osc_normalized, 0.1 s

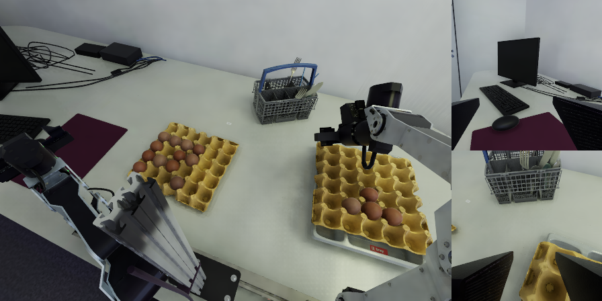R 435 -208 166, 56 28 -78, 44 -90 -1, 49. L 89 539 225, 34 94 -2, 94 -34 2, 88. Camera -61 -66 627, 58 22 -79, 35 -94 0

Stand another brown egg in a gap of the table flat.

[-0.121, -0.172, -0.026, -0.014, 0.020, -0.122, -0.13, 0.000, 0.000, 0.000, 0.000, 0.000, 0.000, -1.00]
